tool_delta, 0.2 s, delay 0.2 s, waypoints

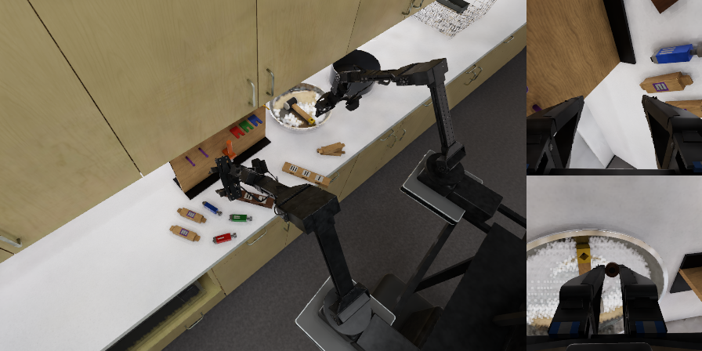R 245 1008 926, -28 96 -3, -68 -22 -70, 15. L -174 958 556, -56 76 33, 32 57 -76, 63. Camera 1132, 0 86 52, 100 0 0

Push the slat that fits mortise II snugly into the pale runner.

R487462494505494480485 L485522519493499477501
